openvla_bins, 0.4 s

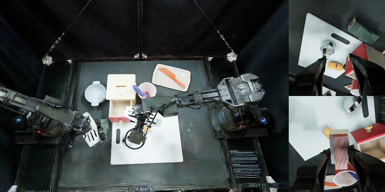R -12 116 765, -8 40 91, -95 -30 5, 35. L -185 173 770, 28 45 85, -49 -69 53, 46. Camera 919, 1 -41 -91

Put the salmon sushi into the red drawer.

101 105 134 130 117 111 1 128 128 128 128 128 128 166
